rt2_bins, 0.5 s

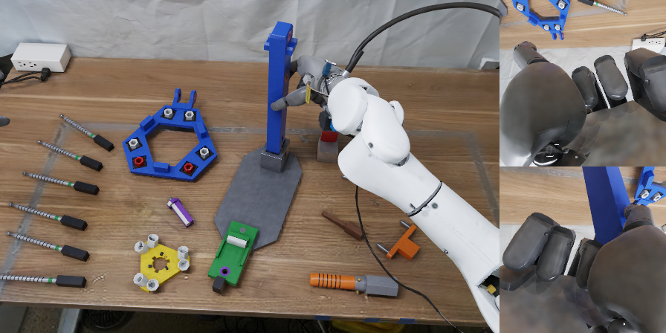R 669 -22 221, 17 49 -85, -96 30 -2, 41, tips -32 -142 236, -31 -196 238, -7 -141 131, 15 -145 126, 32 -144 124. L 535 462 310, 32 -49 -81, 91 40 12, 88, tips -59 113 238, -60 214 237, -18 134 146, 1 139 144, 16 150 121. Camera 2 10 853, 61 3 -79, 5 -100 1

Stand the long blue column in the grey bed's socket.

0 127 127 122 129 129 126 255 128 128 128 128 128 128 128 128 128 128 128 128 128 128 128 128 128 128 128 128 128 13 128 128 128 128 128 128 128 128 128 128 128 128 128 128 128
